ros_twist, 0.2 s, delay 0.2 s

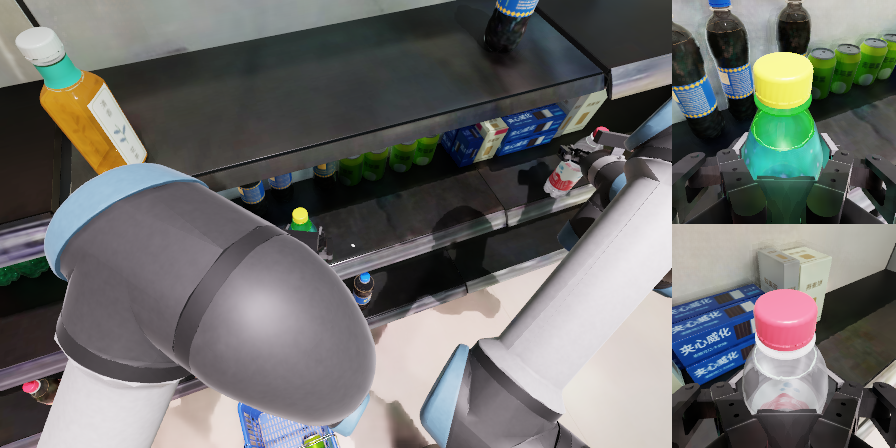R 545 -798 581, 71 -50 -50, -58 -82 0, 51. L 551 -77 585, 78 -37 -50, -43 -90 0, 58. Camera 145 2 1279, 49 -18 -85, -34 -94 1

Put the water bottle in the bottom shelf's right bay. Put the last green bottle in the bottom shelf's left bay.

right_twist: {linear: {x: -0.001, y: -0.002, z: 0.039}, angular: {x: 0.00, y: 0.00, z: 0.00}}
right_gripper: {position: 0.011}
left_twist: {linear: {x: 0.002, y: 0.002, z: 0.041}, angular: {x: 0.00, y: 0.00, z: 0.00}}
left_gripper: {position: 0.019}
